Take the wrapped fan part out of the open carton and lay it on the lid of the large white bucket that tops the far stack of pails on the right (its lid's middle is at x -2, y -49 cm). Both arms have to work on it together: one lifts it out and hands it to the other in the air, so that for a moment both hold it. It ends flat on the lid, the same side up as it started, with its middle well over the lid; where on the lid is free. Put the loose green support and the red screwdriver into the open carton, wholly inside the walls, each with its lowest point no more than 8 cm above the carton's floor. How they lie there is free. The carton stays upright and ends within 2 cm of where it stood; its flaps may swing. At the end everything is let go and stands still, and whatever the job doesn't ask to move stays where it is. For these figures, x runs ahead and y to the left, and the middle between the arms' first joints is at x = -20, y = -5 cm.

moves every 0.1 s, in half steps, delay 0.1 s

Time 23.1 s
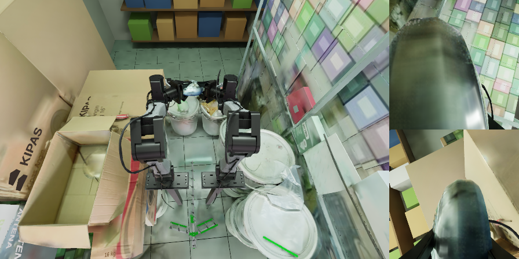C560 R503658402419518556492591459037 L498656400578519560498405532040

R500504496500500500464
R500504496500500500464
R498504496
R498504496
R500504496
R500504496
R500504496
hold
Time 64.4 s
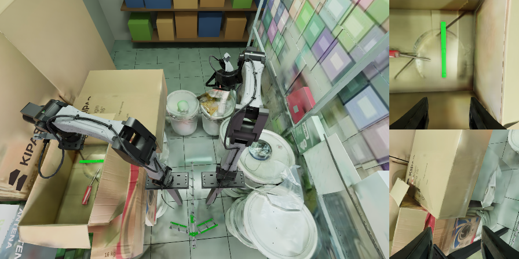C560 R519643389426562525567567532049 L386659321472595509498490599042

hold
hold
hold
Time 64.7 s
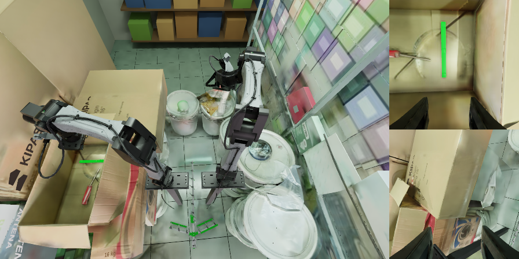C560 R519643389426562525567567532049 L386659321472595509498490599042

done
